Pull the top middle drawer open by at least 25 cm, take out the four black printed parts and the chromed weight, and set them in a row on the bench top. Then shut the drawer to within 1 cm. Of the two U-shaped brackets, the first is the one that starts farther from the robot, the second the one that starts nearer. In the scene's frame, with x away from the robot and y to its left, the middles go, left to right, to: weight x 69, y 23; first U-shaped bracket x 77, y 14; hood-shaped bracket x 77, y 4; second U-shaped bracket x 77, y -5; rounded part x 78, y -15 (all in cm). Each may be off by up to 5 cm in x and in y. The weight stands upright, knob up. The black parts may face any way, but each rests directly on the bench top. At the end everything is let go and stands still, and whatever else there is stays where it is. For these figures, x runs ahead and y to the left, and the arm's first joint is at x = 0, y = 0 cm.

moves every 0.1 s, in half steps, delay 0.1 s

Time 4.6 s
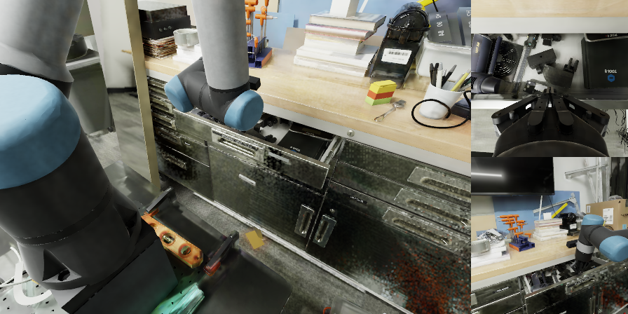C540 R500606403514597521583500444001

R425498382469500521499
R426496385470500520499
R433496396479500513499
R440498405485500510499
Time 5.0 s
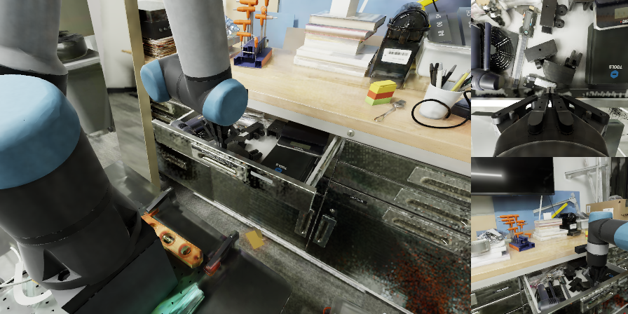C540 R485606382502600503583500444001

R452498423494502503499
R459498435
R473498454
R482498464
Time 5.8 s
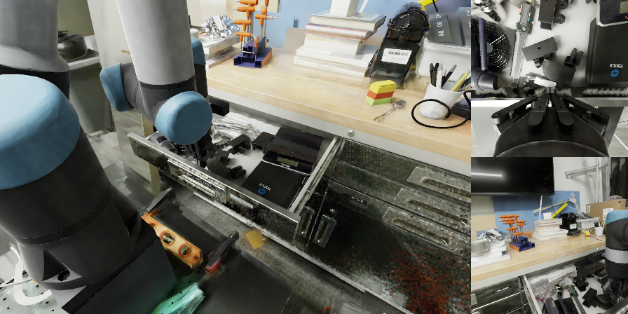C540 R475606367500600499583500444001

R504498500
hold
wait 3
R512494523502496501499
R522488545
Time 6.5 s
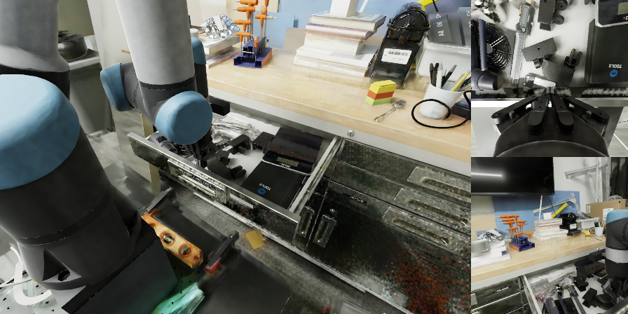C540 R476606368500600500583500444001

R532488584500470500540
R534494605500446500540
R529498598500444500540
R521502575499462502540
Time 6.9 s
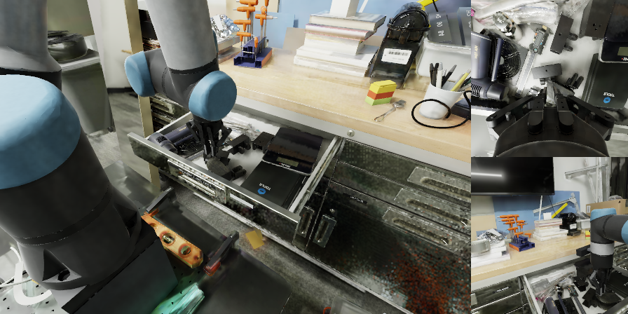C540 R483604385500600500594500467028

R508502537499484502540
R502504517499494502540
R496502500500500500531
R497502501500500500519
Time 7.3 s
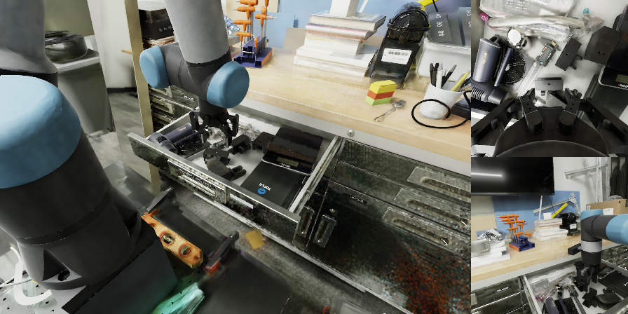C540 R484604389500600500596500473079

R497502501500500500506
hold
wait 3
R499522502500496500500
R499542502500494500500
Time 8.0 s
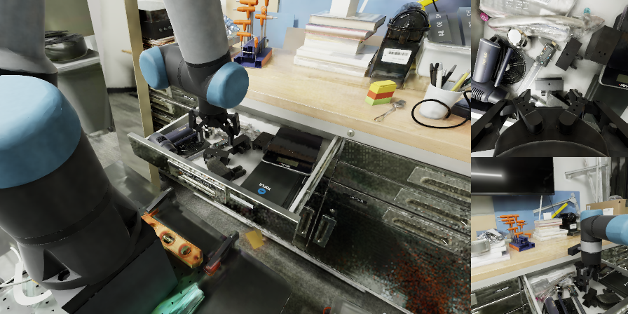C540 R484605389500600500596500473085

R497554501
R499550502
R499542502
R500536500
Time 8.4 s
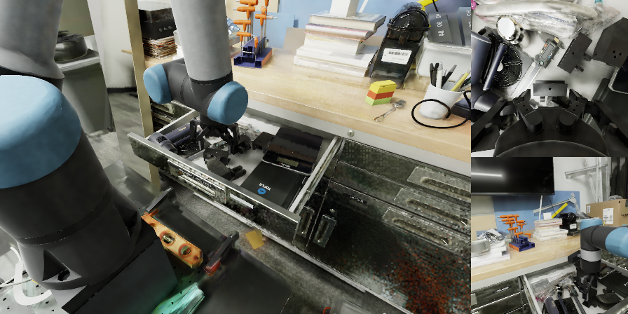C540 R484614390500600500597500475085

R500520500
R500508500
R502498501500500500494
R500496500500500500494
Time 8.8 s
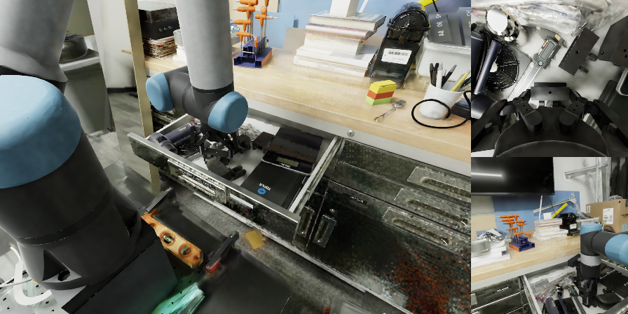C540 R484617390500600500597500475085

R500494500500500500487
R502494501500500500493
R500496500500500500460
R500496500500500500460
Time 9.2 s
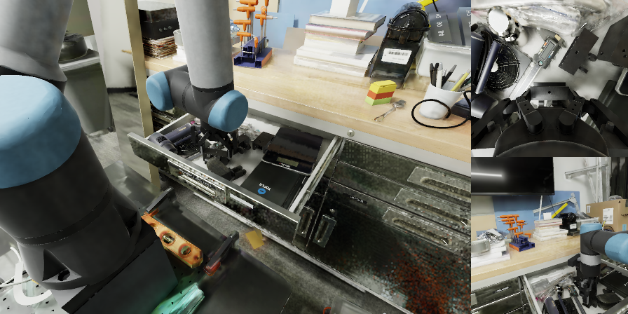C540 R484616390500600500597500476077

R502496504500500500460
R507494508500500500460
R510494515
R511492518
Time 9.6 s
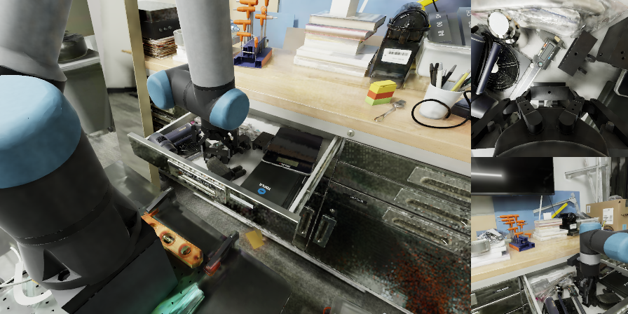C540 R484616391500600500597500476077

R509486517
R506480513
R503464506
R502454504
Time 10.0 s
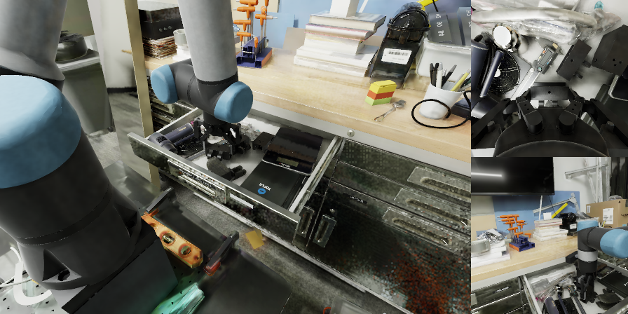C540 R486613393499600500597500476077

R501448503
R501452503
R500470500
R500488500
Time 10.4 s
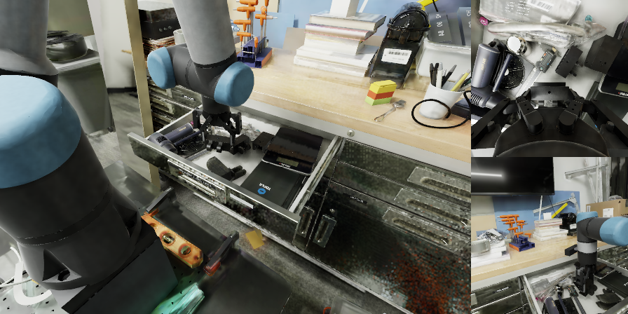C540 R486604393500600500597500476077

hold
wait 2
R514474508
R528450516
R565424536501512498490
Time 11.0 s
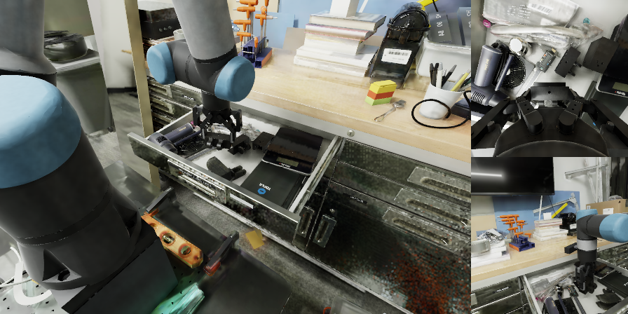C540 R488600395500600500597500476077

R592416549501524498490
R613418561500552500490
R614426562500568500490
R607440558500582500490
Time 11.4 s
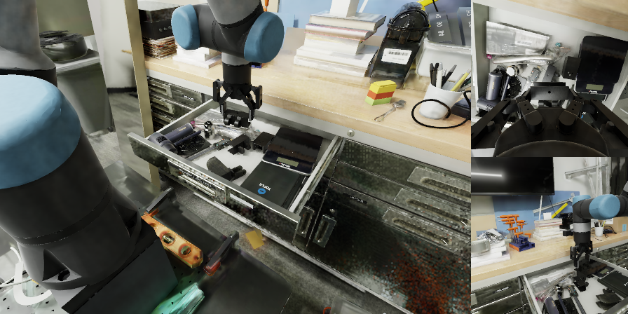C540 R505586405500600500587500451077

R602448552500582500490
R593458547500582500490
R591460546500582500490
R588464547500582500490
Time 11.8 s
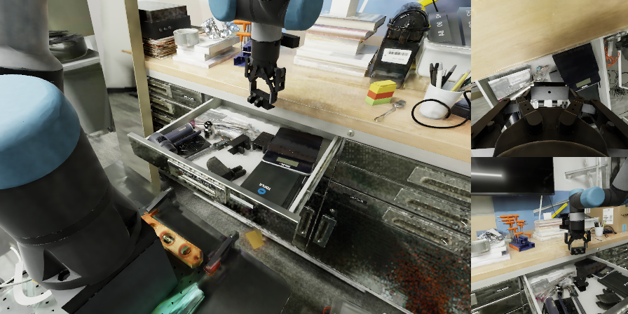C540 R523577415500600500551500414077

R589466545500582500490
R591470546500582500490
R593472547500582500490
R600474551499584502490
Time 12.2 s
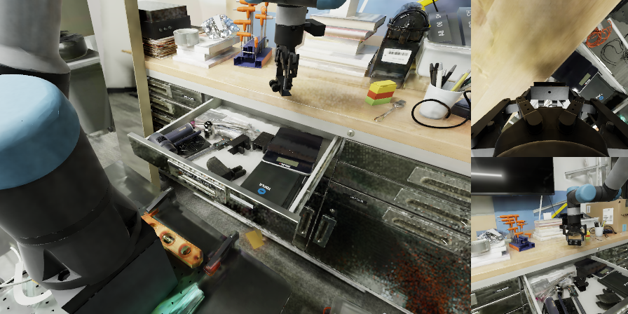C540 R539570424500600500501500400077

R603476553499582502490
R616482559499580502490
R625488564500578500490
R618516560500556500490
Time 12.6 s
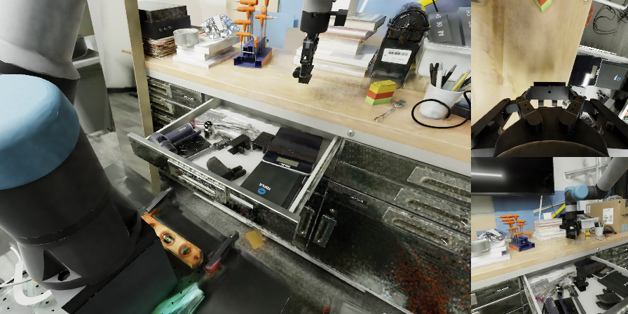C540 R560566435500600500451500413077

R602540552500534500490
R560558528499510502490
R529560510
R505552496
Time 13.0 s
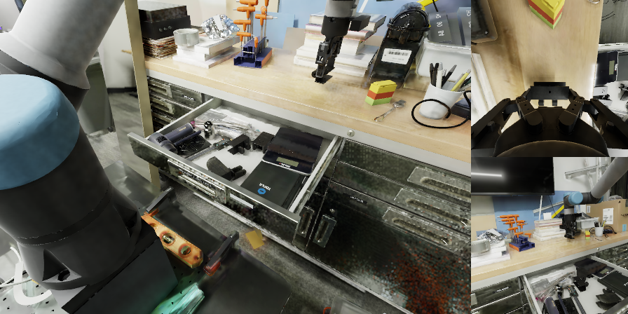C540 R572574442500600500440500420077

R502544497
R502526497
R502514497
R502506497500502500514
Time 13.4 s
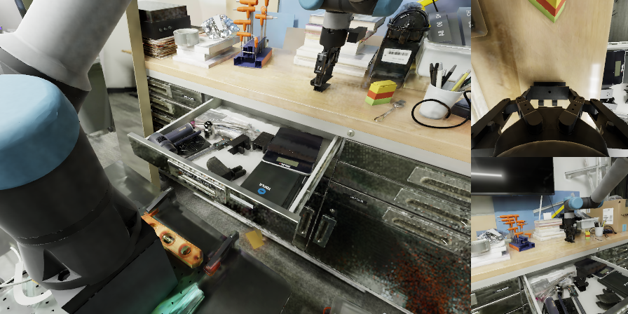C540 R572578442500600500440500420077

R502506497
R502504497500500500508
R502500497500500500505
hold
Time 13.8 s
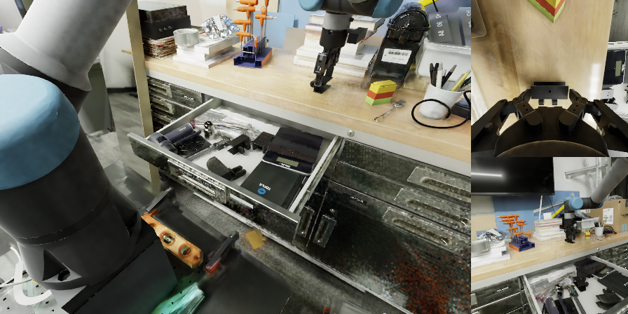C540 R572579442500600500439500420085

hold
hold
hold
R496484495
R491468492
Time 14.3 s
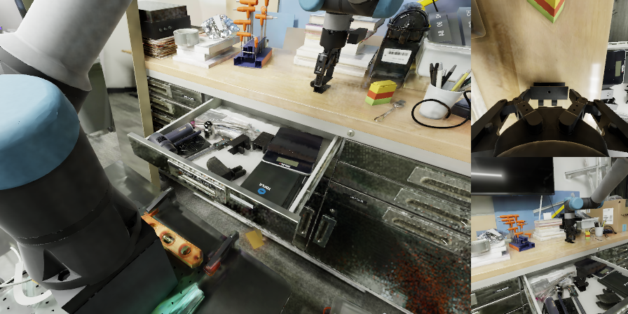C540 R572579442500600500439500421085

R457468466499502502500
R427478443499504502500
R397492419496508502500
R390496415497508501500
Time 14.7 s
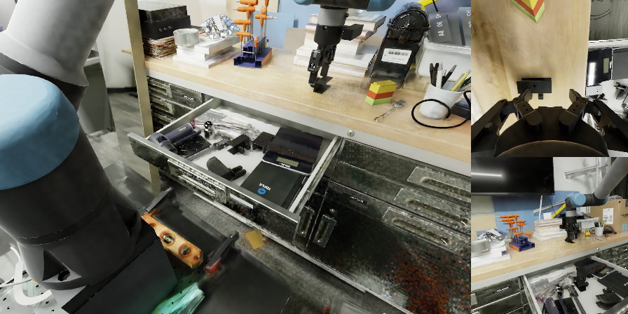C540 R561575432499600499437498422085

R383504411496510502500
R383506411498510503500
R383510411496512502469
R382514413496510502469
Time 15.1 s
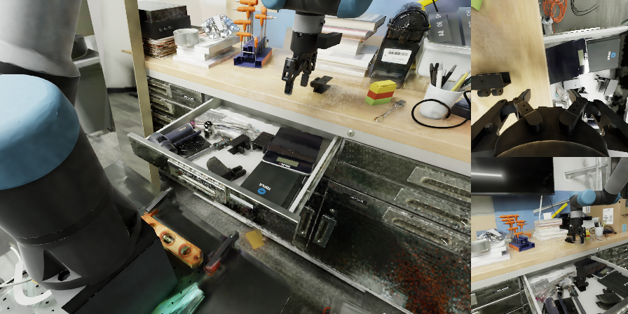C540 R540577415496600497432495427084

R382518413496512502470
R382520413497512505485
R383522411498512503500
R385526412496510502500
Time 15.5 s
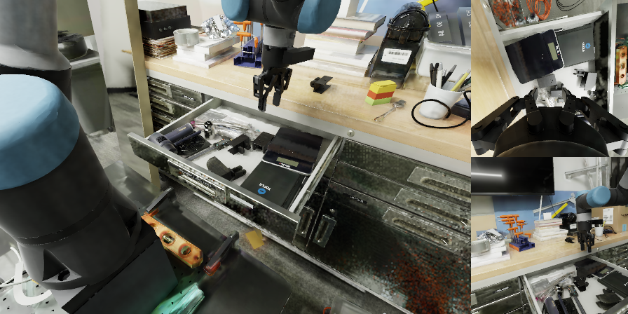C540 R518581398493600494427491432054

R386532413496510502500
R388536414496508502500
R389544417499506502500
R394552420499506502500
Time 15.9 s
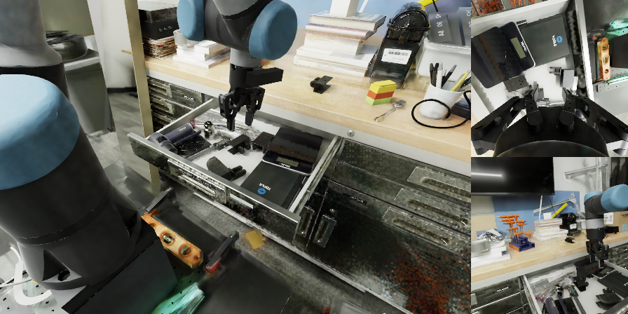C540 R497589382491599492423488437054

R422556443
R449556464
R480534486
R490514494
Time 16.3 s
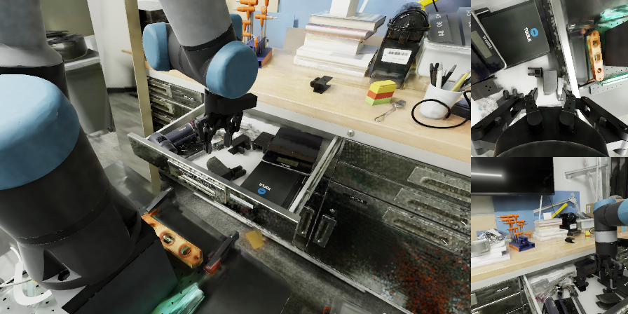C540 R486598373490599492422488438054

hold
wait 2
R498518499498502503500
R497538498494506506500
R497554498494508506500
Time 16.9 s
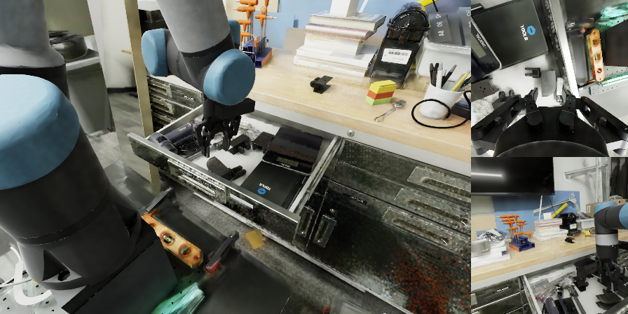C540 R485601373488599491422485439054

R499554497495506504500
R499546497
R501538498
R502530501
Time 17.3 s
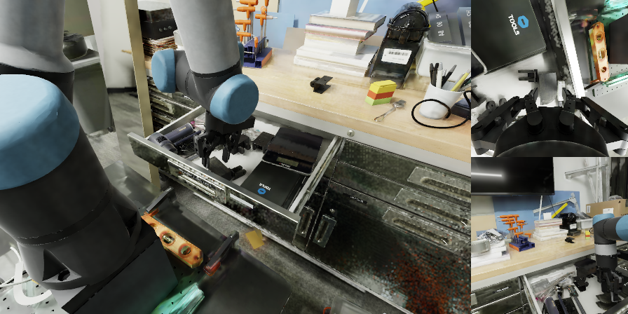C540 R485610373486598489421483442054

R502528501
R505518503502500497500
R507510504505500496500
R509502505509500489500
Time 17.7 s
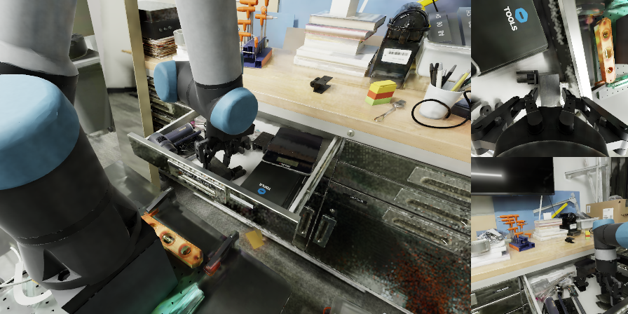C540 R486613373488599491420485442054

R509500505511500485500
R507500504513500482500
R507500504513500482500
R502500501509500489492
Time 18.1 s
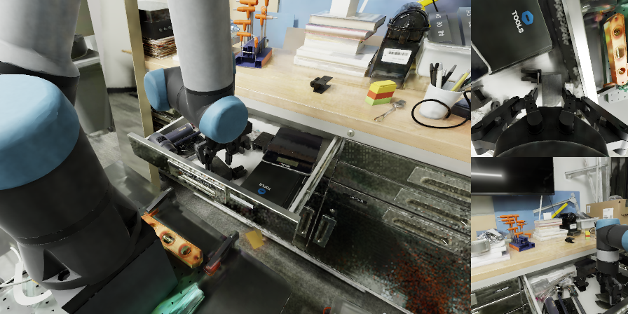C540 R487613374498600499419498441054

R498498499503500495492
R495498497500500500485
R497498498500500500492
R498498499500500500460
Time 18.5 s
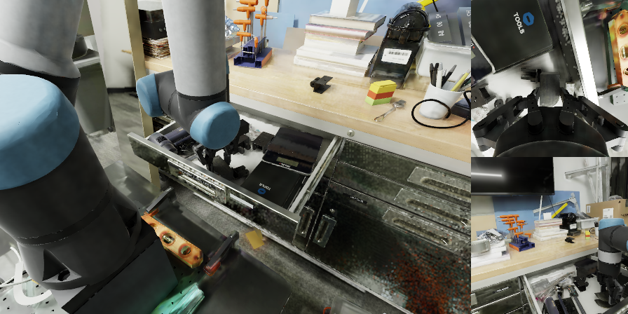C540 R487613374500600500419500441043

R500498500500500500460
R501478498500500500460
R501460498500500500460
R500438500
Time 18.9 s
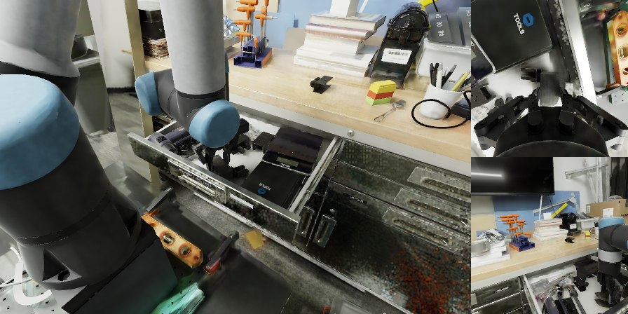C540 R487609374500600500419500441043

R500430500
R502452501
R502480501
hold
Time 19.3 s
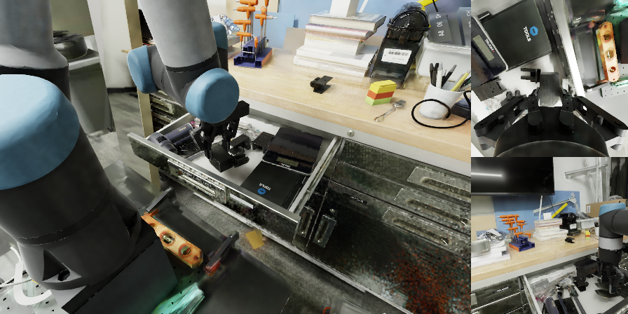C540 R487601374500600500419500441043

hold
hold
R515476506
R527452513
R564428533
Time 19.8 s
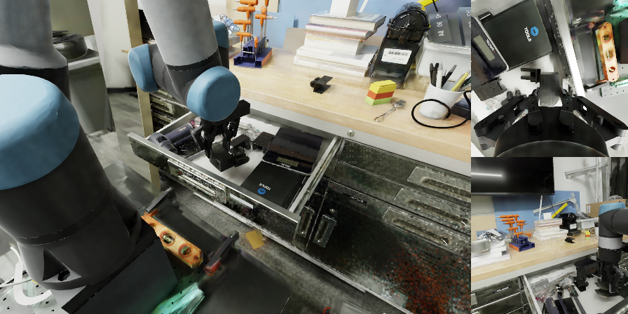C540 R489597375500600500419500441043

R591422546
R615424558500496500490
R616428559500492500490
R620436561500488500490
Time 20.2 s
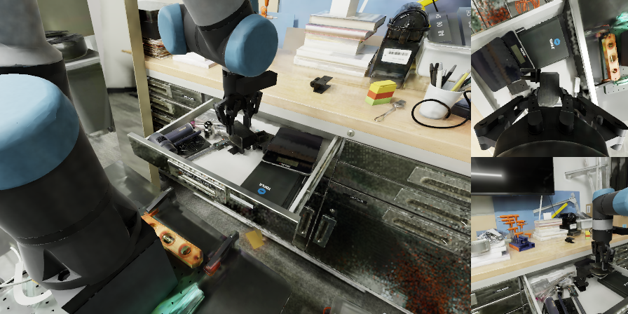C540 R507584384500600500421500439043

R620440561500488500490
R622446562500486500490
R623448563500486500490
R626452562500486500490
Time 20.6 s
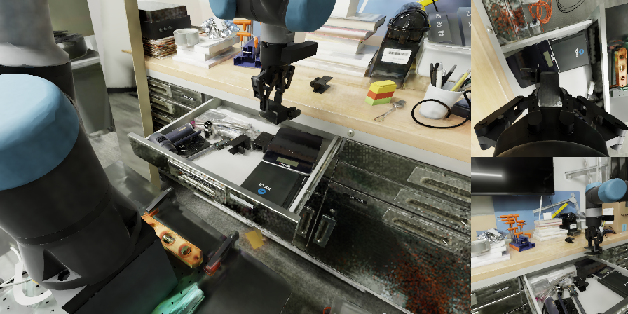C540 R529573396500600500426500432043

R626456562500486500490
R626462562500486500490
R626466562499486502490
R628472563497488501490
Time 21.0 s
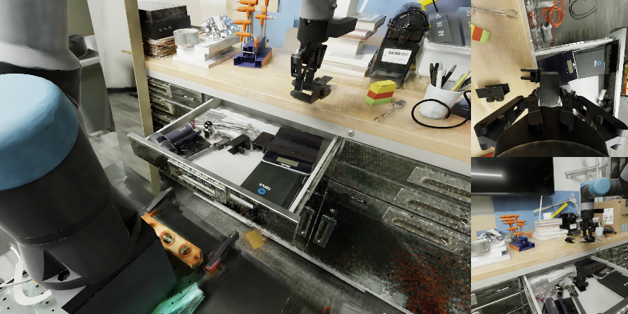C540 R552565408500600500433500426043

R629478564499488502490
R631492565500490500490
R632502563500490500490
R610532553
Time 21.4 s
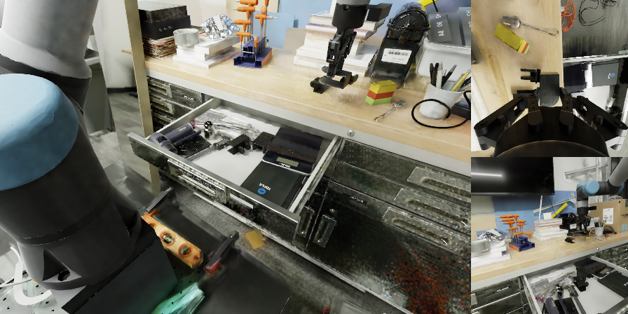C540 R576561421500600500438500421043

R589554542
R548566521
R523560509
R502548497
